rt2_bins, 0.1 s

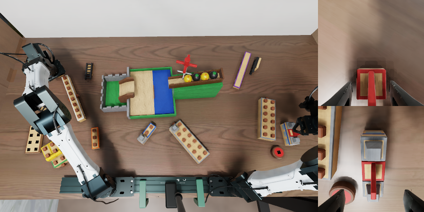R 214 -524 102, 0 0 -100, 1 -100 0, 57. L 529 567 31, 42 27 -87, 54 -84 0, 38. Camera 60 37 806, 34 2 -94, 0 -100 -2

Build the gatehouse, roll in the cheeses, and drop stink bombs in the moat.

0 128 128 128 128 128 128 94 129 129 126 128 128 128 151
